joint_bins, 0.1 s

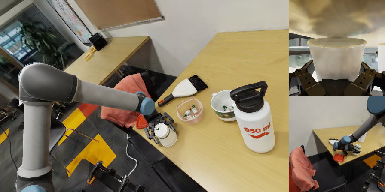R joints -191 -40 101 -92 -153 -29, 448 -176 59, -55 -80 -24, 82 -57 0, 84. Camera 199 -628 655, 45 69 -56, 47 -72 -51

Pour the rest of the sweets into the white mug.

128 128 128 128 128 128 254
